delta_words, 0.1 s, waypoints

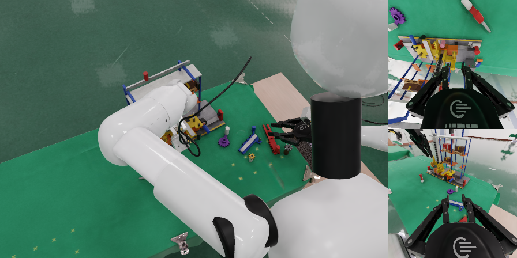R 287 1027 715, -82 42 38, 40 -3 92, 38. L -120 1022 707, -19 91 38, -83 6 -56, 38. Camera 1196, 0 82 57, 100 0 0

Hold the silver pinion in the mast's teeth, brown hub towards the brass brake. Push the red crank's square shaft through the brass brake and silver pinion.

R right 13 down 6 near 6 tipnear 1 cw 2 open 1 L right 2 down 4 near 5 ccw 1 tipright 1 open 1
